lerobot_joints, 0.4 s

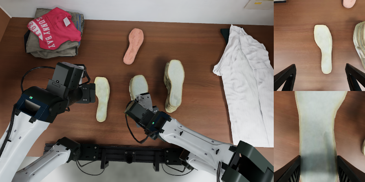R joints 56 76 38 -34 16 39, 182 -54 75, 39 10 -91, 27 -96 1, 56. L joints -22 61 61 -65 -11 -20, 233 191 222, 45 1 -89, 1 -100 0, 80. Camera 43 -25 810, 31 1 -95, 4 -100 0
{"right_j1.pos": 56.3, "right_j2.pos": 76.4, "right_j3.pos": 38.3, "right_j4.pos": -33.6, "right_j5.pos": 16.1, "right_j6.pos": 38.6, "right_grip.pos": 59, "left_j1.pos": -22.2, "left_j2.pos": 61.4, "left_j3.pos": 61.2, "left_j4.pos": -65.1, "left_j5.pos": -10.9, "left_j6.pos": -19.6, "left_grip.pos": 84}

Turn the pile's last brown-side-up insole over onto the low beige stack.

{"right_j1.pos": 56.3, "right_j2.pos": 75.6, "right_j3.pos": 39.0, "right_j4.pos": -33.8, "right_j5.pos": 16.1, "right_j6.pos": 38.7, "right_grip.pos": 84, "left_j1.pos": -22.2, "left_j2.pos": 61.4, "left_j3.pos": 61.3, "left_j4.pos": -65.2, "left_j5.pos": -10.9, "left_j6.pos": -19.6, "left_grip.pos": 84}
